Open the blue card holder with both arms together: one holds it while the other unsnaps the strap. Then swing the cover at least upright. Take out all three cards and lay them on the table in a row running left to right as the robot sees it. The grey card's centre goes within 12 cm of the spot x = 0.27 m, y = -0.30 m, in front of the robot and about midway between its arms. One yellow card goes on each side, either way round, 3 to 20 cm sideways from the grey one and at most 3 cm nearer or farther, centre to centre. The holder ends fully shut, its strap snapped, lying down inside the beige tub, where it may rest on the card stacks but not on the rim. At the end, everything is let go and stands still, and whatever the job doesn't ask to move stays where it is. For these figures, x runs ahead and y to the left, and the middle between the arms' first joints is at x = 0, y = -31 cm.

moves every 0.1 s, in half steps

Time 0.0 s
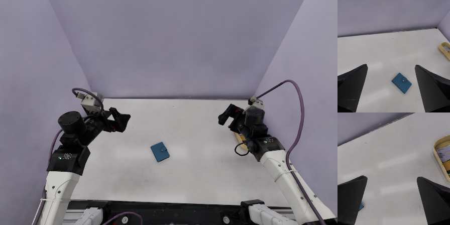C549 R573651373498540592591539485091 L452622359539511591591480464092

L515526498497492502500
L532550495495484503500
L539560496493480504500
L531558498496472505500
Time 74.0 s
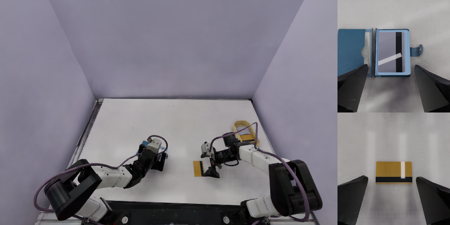C549 R542702338418557501500499600088 L482707354530553579593501464089

R471430517492512498490 L504502507
R454434532496514498485 L501504506
R443448541495516496486 L501504506
R433462551495518496490 L500504504
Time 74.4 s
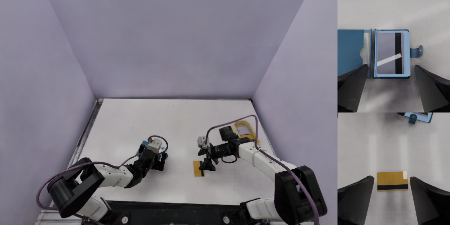C549 R536691340418557503505503600065 L483708354530553579593501464089

R425472565498520497486 L499506503
R420484577501522497486 L498508501
R418492581502522496490 L498508501
R435492571505520497500 L498506501
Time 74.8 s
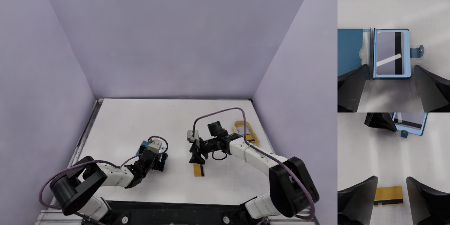C549 R525690346419558505511506599052 L483709354530553580593501464089

R431496573509520499486 L498504501
R428502575510520501486
R415510580510520501490
R429506569510518501500
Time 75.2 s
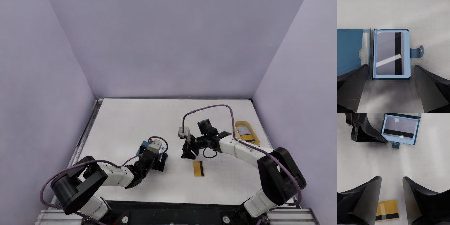C549 R517692352420560509516507598039 L483709355530552580593501464089

R434510569513520502485
R441510565514520504485
R438514564514518504490
R442516560513516502500 L497498502
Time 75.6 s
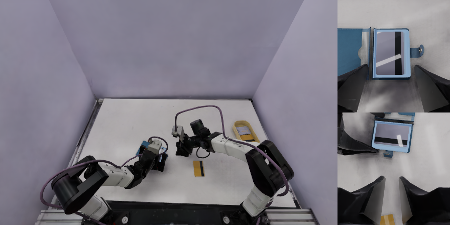C549 R510698357422561514523508597024 L483710354530552580593501464089

R453502551514514504500 L497498502
R460498547515512505486
R464498542515512505486
R466504541514512504490
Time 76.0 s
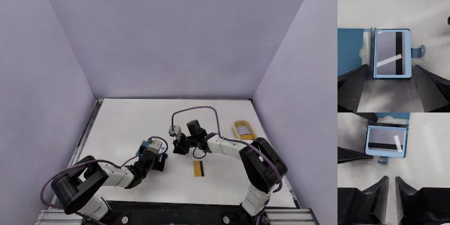C549 R507700360422560518527507596011 L483710355530552580594501465089

R467508535511510503500
R470508532511510503500
R470506532511510503500
R470506532511510503500
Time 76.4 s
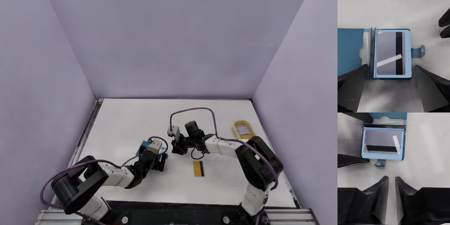C549 R505702361423561520530507595011 L483710355529552580594501465089

R472506528511508503500
R477504528511508503500
R480498526511506503500
R481496523511506503500
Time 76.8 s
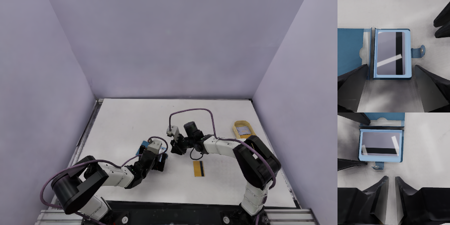C549 R504703362423560522531506595011 L483710355529552580594501465089

R482498520510504501500
R483498519510504501500
R484498516508504502500
R489494516506502503500
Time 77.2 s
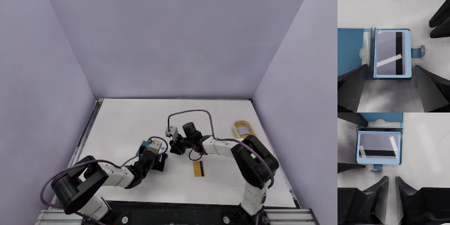C549 R503704363424560524532504595011 L483710355529552580594501465089

R494490513505502501500
R495492508
R496492505
R498496501
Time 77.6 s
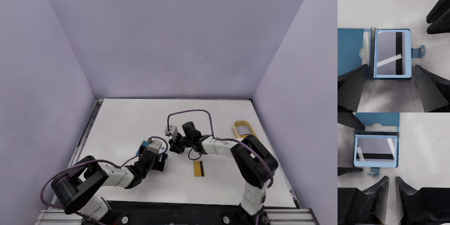C549 R502703365424559526534502594011 L483710355529552580594501465089

hold
hold
hold
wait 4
L500500500500502500473
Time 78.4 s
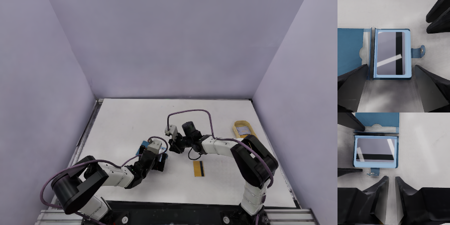C549 R502703365423559526534502594011 L483709355530552580594501465086

L500500500500502500473
L500500500500502500481
L503500498500502500493
L503500498500502500493
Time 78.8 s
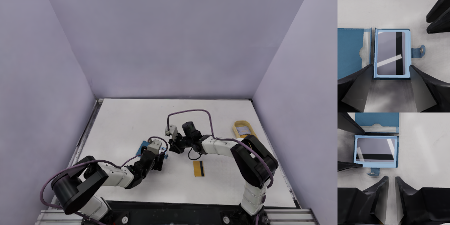C549 R502703365424559526534502594011 L483710355529552580594501465070

L503500498500502500493
hold
hold
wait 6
R497500502 L498494501495500484490
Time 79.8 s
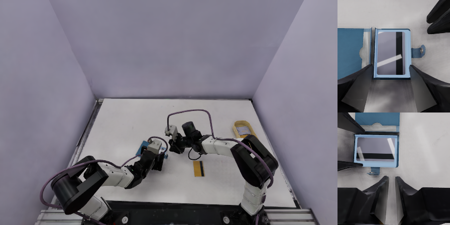C549 R502703365424559526534502594011 L483709354530552580594501465070

R495502503 L497490502489500469490
R493504504 L497484502484502454490
R491506505 L498482504480500447490
R490510503 L504484502480502442490
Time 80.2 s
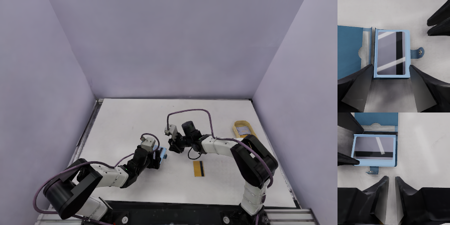C549 R501703365423559526533502594011 L481708355539551577592481466070

R489512504 L505484501479502440490
R489512504 L505484501479502440490
R490512506 L504484500476504440490
R491510508 L506486499476506440490
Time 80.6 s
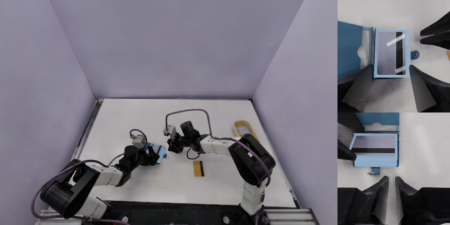C549 R500704365424559525533502594011 L479705356550546573584454471070

R491510508 L506488499478506439490
R491508508 L510492497483506455490
R494506506 L513494495489506469490
R495504508 L516498491493506483490
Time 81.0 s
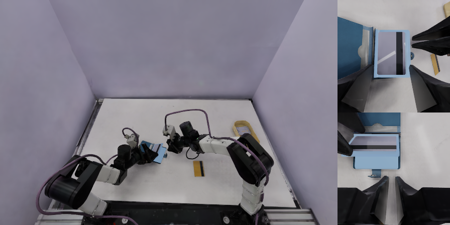C549 R499705365424560525532502595011 L479704356559540570573437475070

R497502506 L512500493495506491490
R497504506 L510500497496504493490
R497504506 L508502498497504495490
R497502506 L505502501
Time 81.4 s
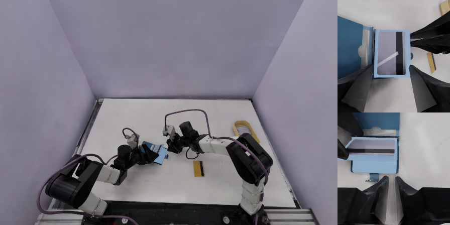C549 R499705366424560525532503595011 L480704355561539569571434474070

R498500504
R498496504
R500496504
R502498503
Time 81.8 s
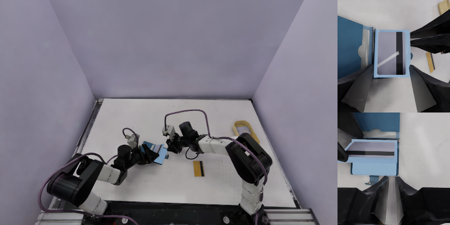C549 R499705366423559525533502594011 L480704355562538568570433474070

hold
hold
R487502505
R470504508500504500500
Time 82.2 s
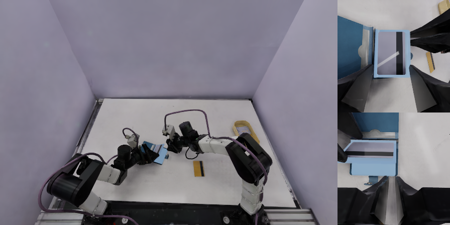C549 R498705367424559526533502594011 L480704355562538568570433474070

R464510510
R465518507
R481526504
R494526506
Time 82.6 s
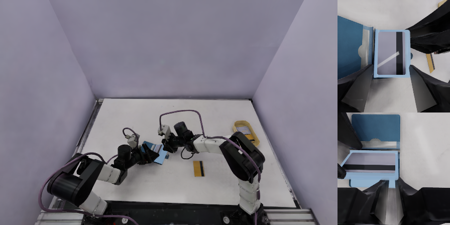C549 R493707368424559526534502594011 L480704356562538568570433474070

R501530502 L498498501500498500514
R502532499 L498498501500498500511
R502530496 L498496501501498502510
R505528492 L496500500
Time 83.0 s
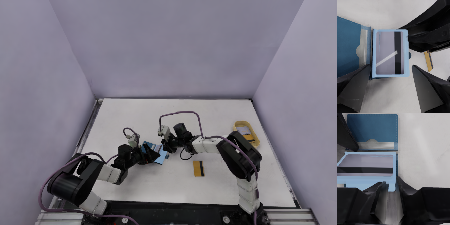C549 R492709369423558528535501594011 L481704355563538567569432473081

R508524490 L494500501
R509522488 L497498502506496518500
R511522487 L500498500511496531500
R512522486 L498498501516496544500
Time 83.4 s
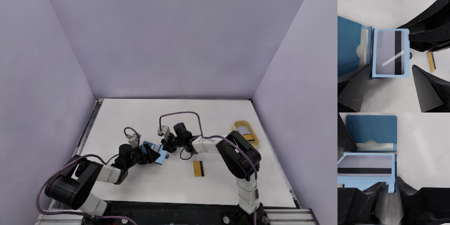C549 R492709370423557528535500594011 L481704355561541568573437474081

R512524486495498496500 L499498503519496549500
R512524486495498496500 L495496508523496551500
R509518488 L493496511526494552500
R507512491 L491494512527494554500
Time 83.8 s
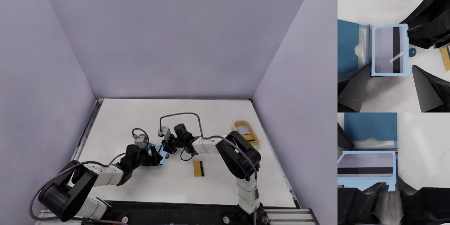C549 R492710369423558528535501594011 L483705353552550570584457469081

R507512491 L490490515529494553500
R507512491 L489488516529494553500
R507512491 L487484517529494553500
R507512491 L485484518529494553500
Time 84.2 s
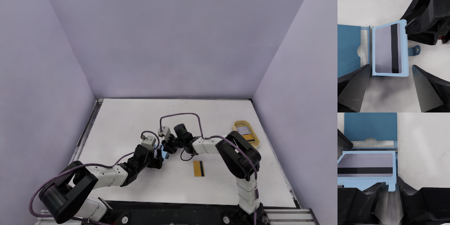C549 R492710369423557528535501594011 L484706353540554574591481464081

R507512491 L485484518529494553500
R507512491 L481488518528494551500
R505510492 L480496517527494554500
R505510492 L479496515522494541500
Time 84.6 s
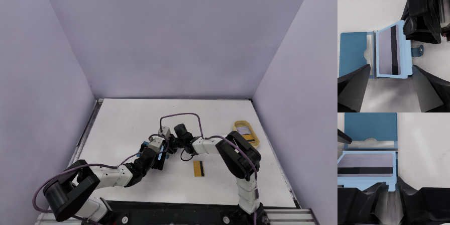C549 R492710369423557528534500594011 L483706354528554579593506463081

R505510492 L483492515517494525500
R505510492 L486486515513494513500
R505510492 L492484514511494507500
R505510492 L495484512509496504500
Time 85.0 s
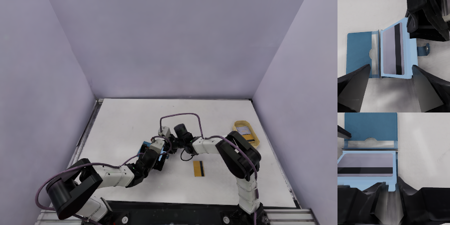C549 R492710369423557528534500594011 L481706355523554581592514464081

R505510492 L497486511509496504500
R504508495 L501486509508498502500
R504508495 L502488508507498500500
R504508495 L505490504
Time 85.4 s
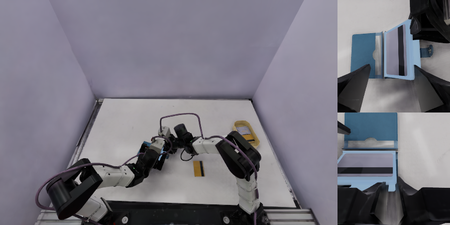C549 R492710369423557528534500594011 L480705356521552583592517466081

R504508495 L505492504
R504506495 L504494502
R502506496 L504498502
R502506496
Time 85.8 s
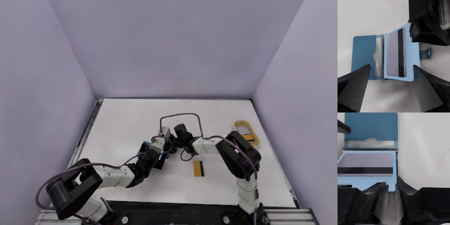C549 R492710369423557528534500594011 L481705356521551584593517466081

R502506496
R502506496
R502506496
R502506496
R502504499 L491502501
R500502500500500500500 L481504504
L478504506
L477506504
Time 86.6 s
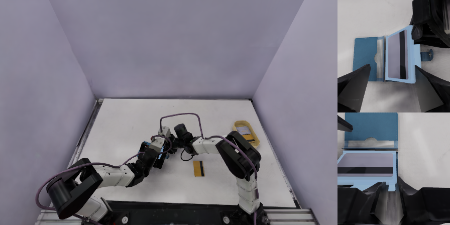C549 R492710369423557528534500594011 L480704357521550584593517467081

L479506501
L483506494
L483504491
L482500492
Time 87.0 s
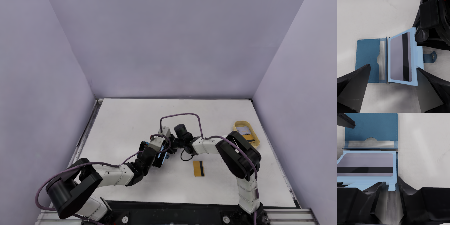C549 R492710369423557528534500594011 L479704358522549584593516467081

L479494492
L477492493
L473494490494502501500
L472496491493502504500
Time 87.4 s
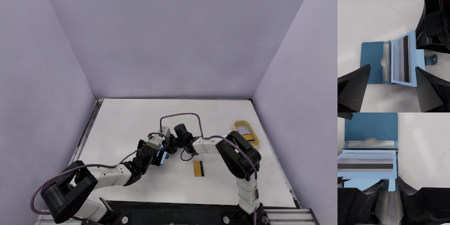C549 R492710369423557528534500594011 L478700359522548585593515467081

L470494492493502504500
L468494493491504505500
L460492496493504504500
L456488500493504504500
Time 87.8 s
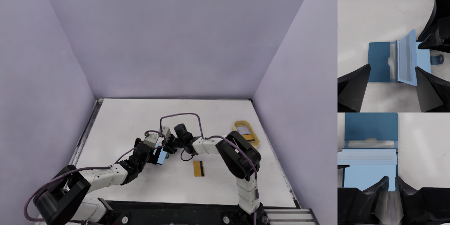C549 R492710369423557528534500594011 L474698360521548585593515468081

L451488503493504504500
L446490504493506504500
L443496506492506502500
L441498507492508502500
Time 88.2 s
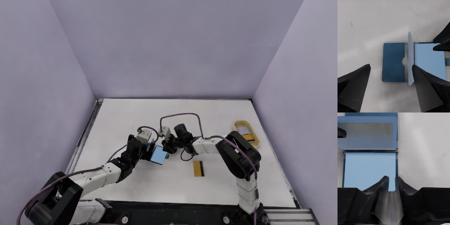C549 R492710369423557528534500594011 L466695363519548585594516470081

L442508508494508501500
L444516507494510501500
L451526503494512501500
L454536501496512500500
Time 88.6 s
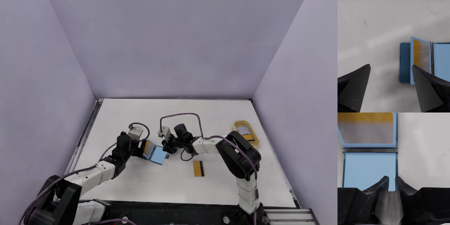C549 R492710369423557528534500594011 L455695368518549585594516471081

L467546499496512500500
L471560494493512500500
R495492508505500504500 L481560491492512491500
R488482514510500508500 L484554493493510483500
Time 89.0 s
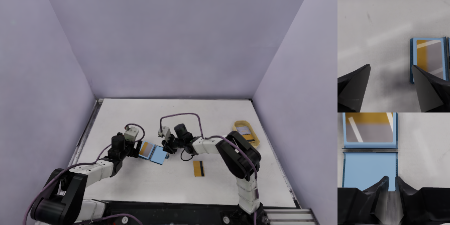C549 R492710369423557528534500594011 L449700369518551584594516470081

R484474521513500511500 L492544491495510484500
R480466526517500513500 L498536489497510488500
R480460526517502513500 L506532487499510491500
R478454529520502514500 L507530484499508494500
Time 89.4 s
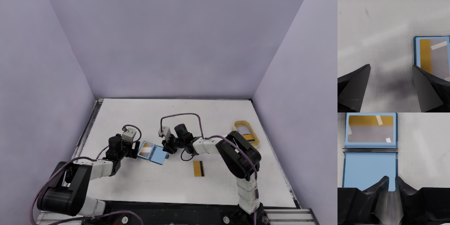C549 R492710369422556527533500594011 L447705370522551583594511468081

R482444520511502507500 L506528483497506495500
R487434513504502502500 L503524482497506495500
R488428507499502498500 L503522482497506495500
R489422504498502497500 L502524480495504496500
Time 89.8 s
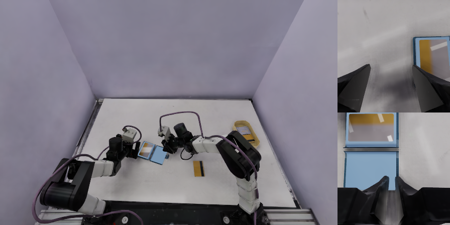C549 R493710368424560525533503594011 L448707371523550583594510467081

R490418506 L501524478494504497500
R490412511509502507500 L500520477494504497500
R489406516513502511500 L500520477494504497500
R484402521517502513500 L500520477494504497500
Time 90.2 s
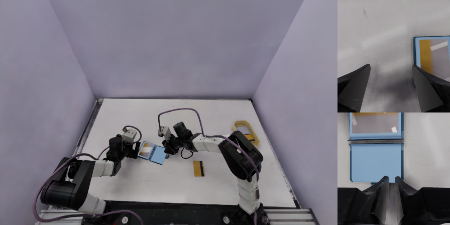C549 R495711365427565521534508594011 L448707371524550583594510467081

R483400526521502516500 L500520477494504497500
R481398530522502517500 L500518481495504499500
R476396538526502520500 L503508489
R472392542529502522500 L502502496
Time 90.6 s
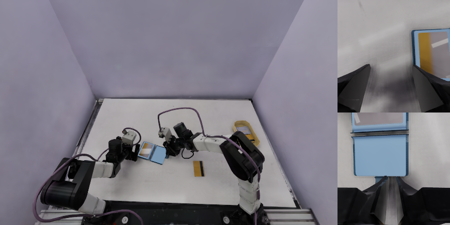C549 R497711362430569517534511593011 L448709368525552582594508466081

R469392546530502524500
R467392547530502524500
R467392547530502524500
R466392548530502524500
